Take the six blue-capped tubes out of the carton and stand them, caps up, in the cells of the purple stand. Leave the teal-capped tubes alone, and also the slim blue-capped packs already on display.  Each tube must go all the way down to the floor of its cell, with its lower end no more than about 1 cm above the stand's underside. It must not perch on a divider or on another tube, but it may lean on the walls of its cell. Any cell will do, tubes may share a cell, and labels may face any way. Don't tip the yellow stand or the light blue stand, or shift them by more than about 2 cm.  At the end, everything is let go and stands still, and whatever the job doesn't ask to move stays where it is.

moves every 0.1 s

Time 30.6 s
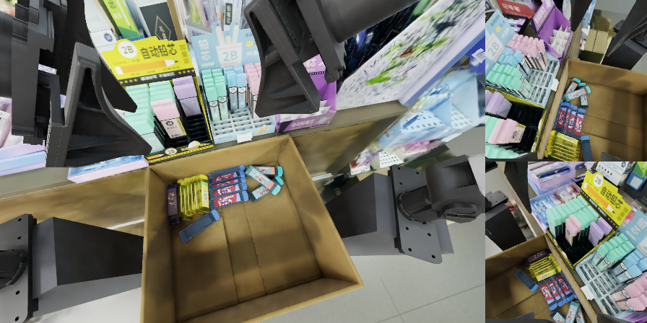C561 R509541299429566523528498596073 L470545287562570535549500413075

R507501503500505500500 L501514495498499504494
R513502506499510499500 L502529490496498507494
R519504508499515499500 L502543485493497511500
R517507507499513498500 L499543489493497511500
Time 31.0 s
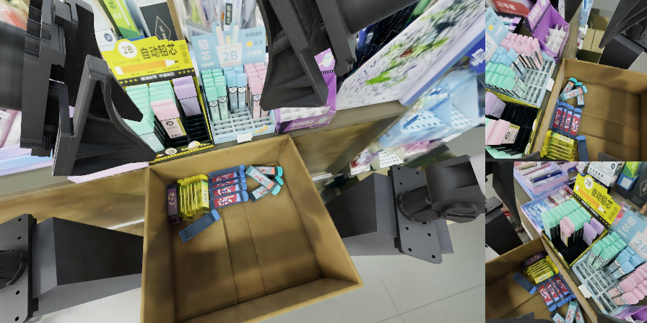C561 R511539300429564528535499594073 L472547284561572533548499412068

R519512508498514496495 L496552489492496514500
R522518508497515494495 L496554487493496514500
R525520509497517494500 L497560484492496516500
R520518508498514495500 L494551488493496514500
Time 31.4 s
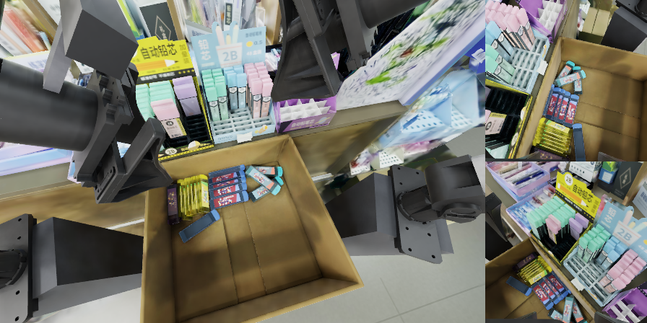C561 R516538302433565536547500588067 L473559281553580529550498413068

R521518509498515495500 L494550488493495514491
R523519510498516495500 L495550487493495513491
R527521511497518494500 L495558483492495516500
R522519509498515495500 L491550486493496514500
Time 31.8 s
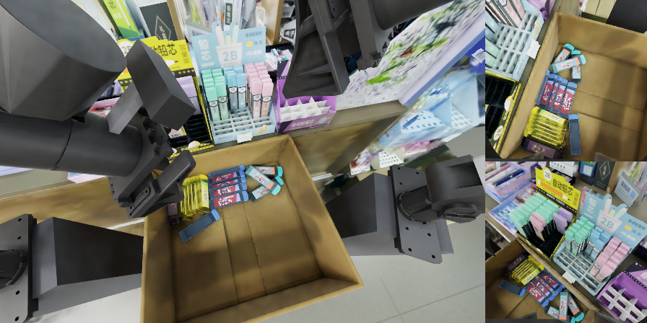C561 R521539304439566543558501581067 L474570277544586525553498415060

R522518510498516495495 L491549487494496514494
R524519510498517494495 L492550488494496514495
R527520511498518494500 L492558485492496516500
R521518510498515495500 L489549487494497514500
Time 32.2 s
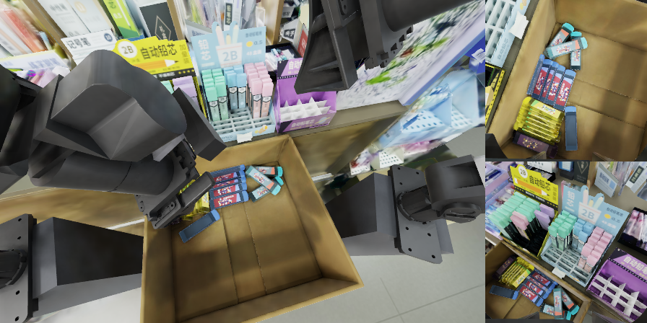C561 R525540306445567549567501574061 L476580275537590522555498417054

R522517510498515495500 L488548489496497511500
R524518510498516495500 L490549490497498508500
R528518511498519495500 L489558490497498509500
R527517510498518495495 L484564490497499510493
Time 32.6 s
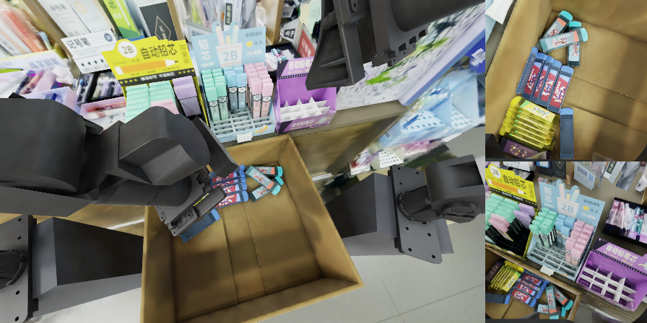C561 R531541308454569556578501562060 L478593273535592521557497418052

R523517510498516495495 L483561492497499510493
R520517509498514495500 L482553493498499509500
R516516506499511495500 L482541493498499508500
R515516505499509495500 L481535493498499508500
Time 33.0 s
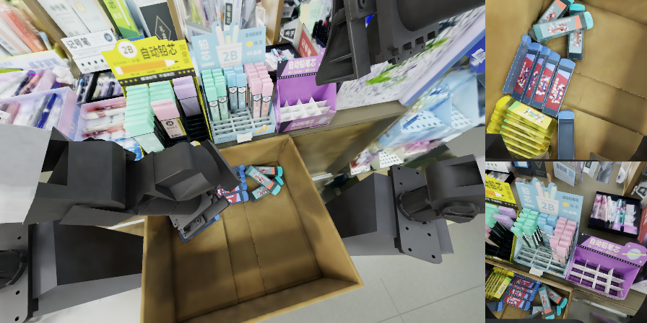C561 R535542310461570561585501553056 L478604273533592520557497418048

R515515505499509495500 L482533494499500508500
R514515504498507495500 L482530494499500508500
R513515503498506495500 L479530493499500508500
R512514503499505496500 L480529493499500507500
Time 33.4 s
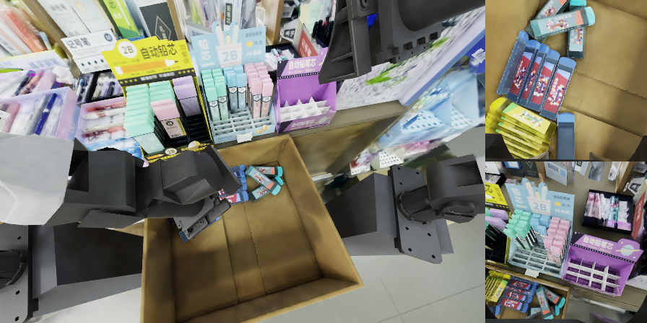C561 R536542311464570562587502548056 L479609273533592520557497418048

R511514502499504495500 L480528493499500508500
R511514502499504495500 L479525493498500508500
R510515502499503495500 L480521493498500508500
R509515502499503495500 L481516494499500507500
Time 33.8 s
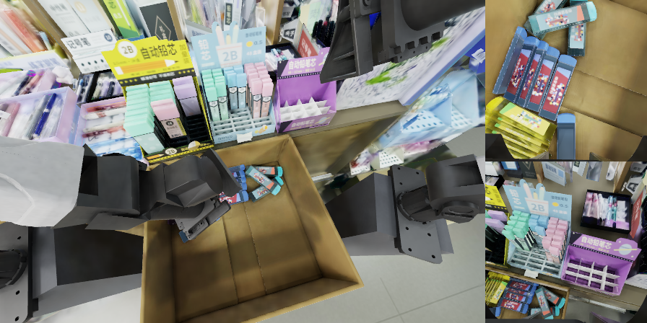C561 R537542311465570563588502547056 L478611273533592520557498418048

R509515501499503494500 L482512494499500507500
R509515501499503494500 L482509494499500507500
R509515501499502494500 L482506494499500507500
R508515501499502495500 L485506495499500506500
R508515501499502495500 L488505496500500504500
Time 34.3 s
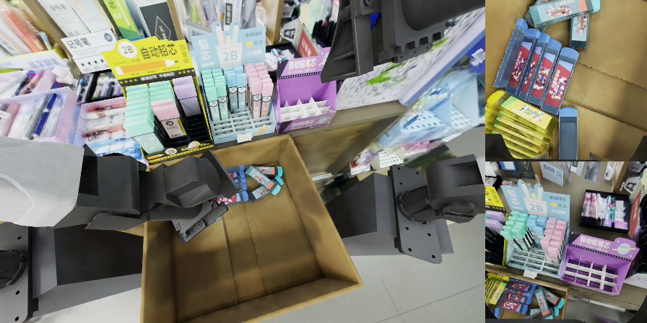C561 R537542311466570563589502546056 L476611272529594519557499418048

R508515501499502495500 L491504497500500503500
R508515501499502495500 L490505497500500503500
R508515501499502495500 L491505497500500503500
R506511501499501496500 L490505496500500503500
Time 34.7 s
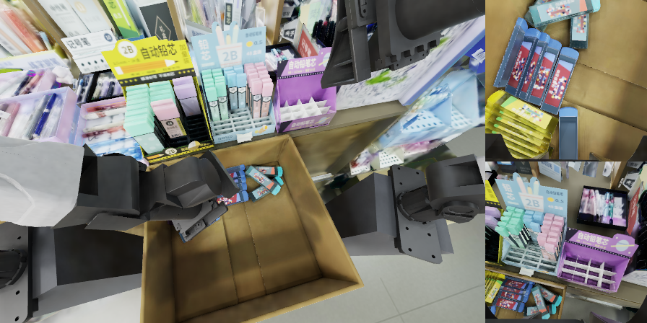C561 R538544311468571563589500546056 L476611272529594519557499418048

R504506501499501497500 L490505496500500503500
R502503501 L490505497500500503500
R501503500 L490505497500500503500
R501503500 L490505497500500503500
R501503500 L490505497500500503500
R501503500 L490505497500500503500
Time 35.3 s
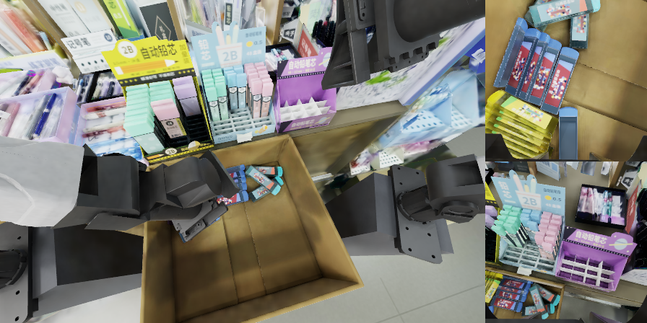C561 R539545312469571563589499545056 L476611272529594519557499418048

R501503500 L491505497500500503500
R501503500 L492504497
R500502500 L495502497
R500502500 L495502498
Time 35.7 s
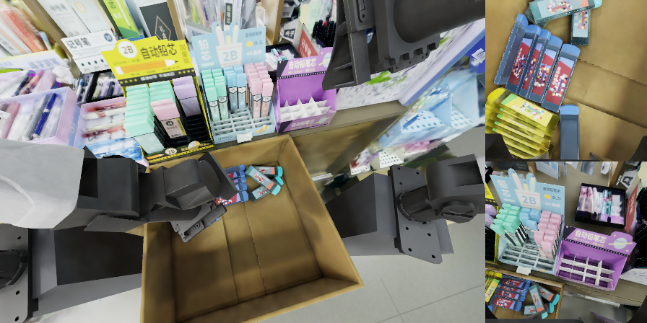C561 R539545312469572563589499545056 L475612272528594519557500418048

L495502498
L495502498
L495502498
L495502498
L496502499
L498501499
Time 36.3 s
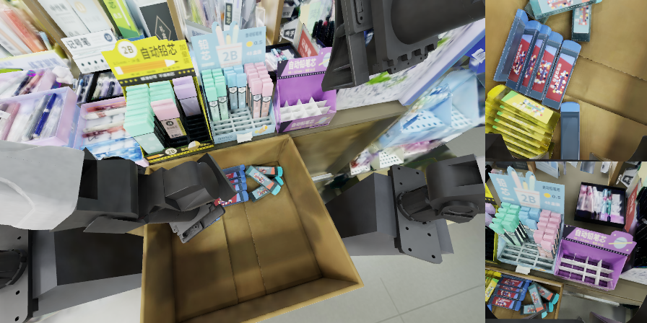C561 R539546312470572562589498545056 L474612271527594519557500418048

hold
hold
L499508499
L498516498
L498524497
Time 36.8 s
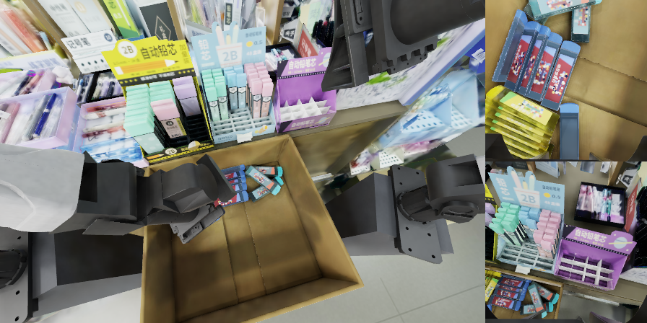C561 R539546312470572562589498545056 L475613271530593520557499418048

L496529496
L492526496499500504500
L492524497499500504500
L496521499
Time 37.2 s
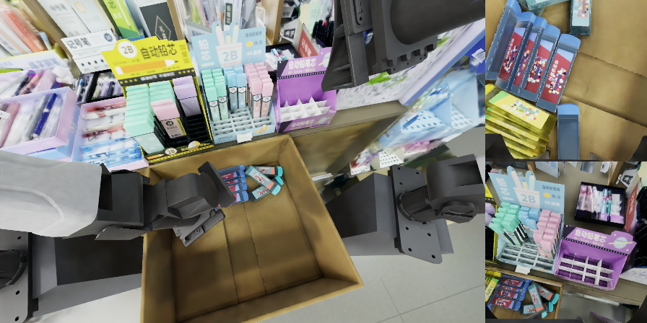C561 R539546312470572562589498545056 L474619271529593520557499418048

L497518499
L494519498499500504500
L495519498499500503500
L496519499
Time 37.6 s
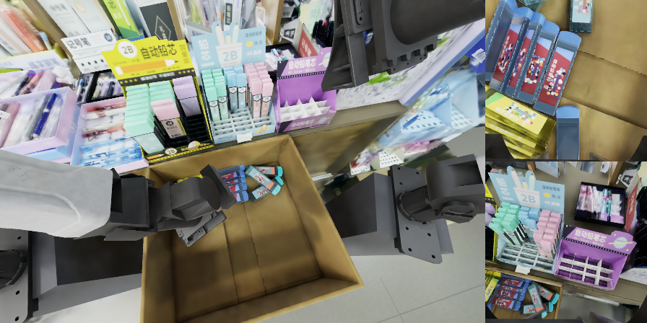C561 R539546312470572562589498545056 L474622271529594520557500418048

L495516499
L495516499499500503500
L496517499
L496519499
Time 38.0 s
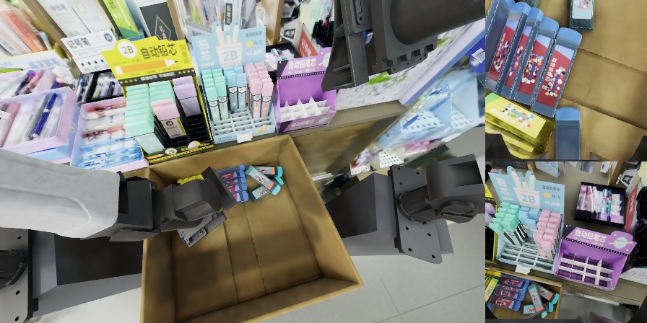C561 R539546312470572562589498545056 L474624270529594520557500418048

L495516499
L495513499
L495511499
L495510499
L495510499
L495510499
L496510500
